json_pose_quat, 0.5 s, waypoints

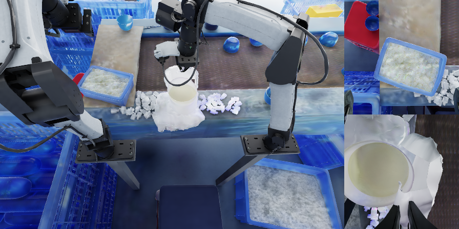R 230 23 193, 10 5 -99, 99 8 10, 10. L 272 358 308, 44 1 -90, 1 -100 0, 98. Camera -240 101 677, 50 -5 -86, -5 -100 3
{"right": {"position": [0.230, 0.023, 0.193], "rotation": [0.018, 0.675, 0.736, 0.053], "gripper": 0.010}, "left": {"position": [0.272, 0.358, 0.308], "rotation": [0.002, -0.974, -0.004, -0.227], "gripper": 0.098}}

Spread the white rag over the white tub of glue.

{"right": {"position": [0.207, 0.020, 0.199], "rotation": [0.088, 0.690, 0.715, 0.068], "gripper": 0.000}}
